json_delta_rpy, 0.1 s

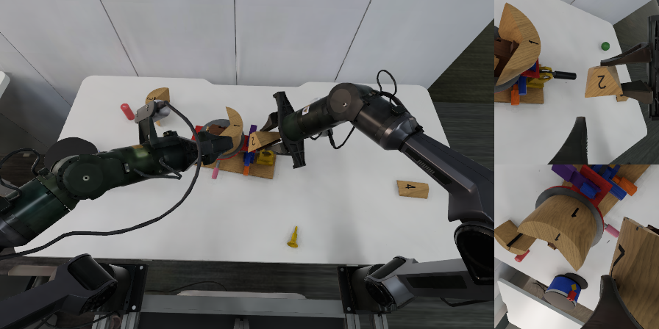R 304 -59 263, 20 54 -82, -88 -27 -39, 38. L 235 63 344, 51 -70 -50, -24 -67 70, 79. Camera -12 3 765, 44 -2 -90, 0 -100 2

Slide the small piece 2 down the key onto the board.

{"right": {"position": {"x": -1.5, "y": 2.9, "z": 3.0}, "rotation": {"roll": 1.1, "pitch": 0.7, "yaw": -1.4}, "grip": 0.00}, "left": {"position": {"x": -0.2, "y": 0.4, "z": 1.3}, "rotation": {"roll": -0.2, "pitch": -0.1, "yaw": 0.1}, "grip": 0.81}}
